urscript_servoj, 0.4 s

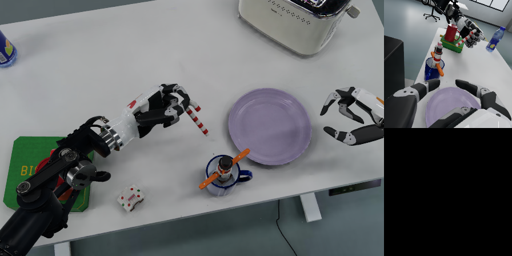R joints 14 -49 71 67 -69 33 38, 403 -292 224, 0 97 -25, 96 7 27, 22, tips -8 109 204, -9 156 207, -16 119 145, -37 124 145, -55 128 144. L joints -58 13 -23 -58 9 -17 3, 480 -45 235, -24 -92 32, 82 -37 -44, 9, tips -16 129 182, -10 167 181, 1 134 131, 21 141 129, 39 150 128. Camera 148 9 948, 37 -7 -93, -18 -98 0
servoj([0.2383, -0.8541, 1.2362, 1.1734, -1.2035, 0.5840, 0.6601]) # right
rq_move(201) # right
set_thumb([-0.008, 0.109, 0.204]) # right
set_index([-0.009, 0.156, 0.207]) # right
set_middle([-0.016, 0.119, 0.145]) # right
set_ring([-0.037, 0.124, 0.145]) # right
set_little([-0.055, 0.128, 0.144]) # right
servoj([-1.0079, 0.2280, -0.3980, -1.0134, 0.1521, -0.2909, 0.0447]) # left
rq_move(232) # left
set_thumb([-0.016, 0.129, 0.182]) # left
set_index([-0.010, 0.167, 0.181]) # left
set_middle([0.001, 0.134, 0.131]) # left
set_ring([0.021, 0.141, 0.129]) # left
set_little([0.039, 0.150, 0.128]) # left

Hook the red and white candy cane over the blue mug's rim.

servoj([0.2303, -0.8383, 1.2599, 1.1733, -1.2131, 0.5933, 0.6556]) # right
rq_move(184) # right
set_thumb([-0.008, 0.110, 0.204]) # right
set_index([-0.009, 0.155, 0.207]) # right
servoj([-1.0196, 0.2178, -0.3621, -1.0022, 0.4527, -0.2920, -0.1009]) # left
rq_move(255) # left
